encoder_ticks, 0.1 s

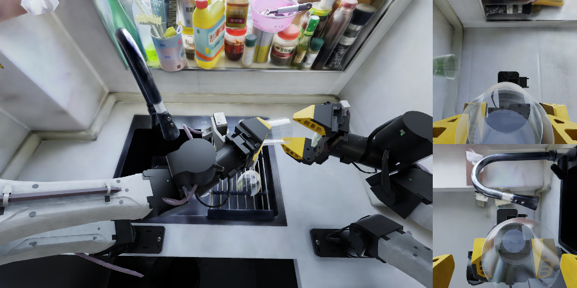R joints 18 46 21 25 -51 89, 206 -102 267, 34 94 0, 0 0 -100, 84. L joints -66 73 31 41 -15 -91, 200 -39 256, 62 -78 -2, 1 -1 100, 56. Camera -20 59 584, 51 1 -86, 2 -100 0
2257,2575,2287,2331,1462,3065,84,1295,2877,2400,2511,1881,1015,56

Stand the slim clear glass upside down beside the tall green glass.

2169,2514,2261,2233,1401,2978,94,1294,2839,2382,2459,1866,1054,39
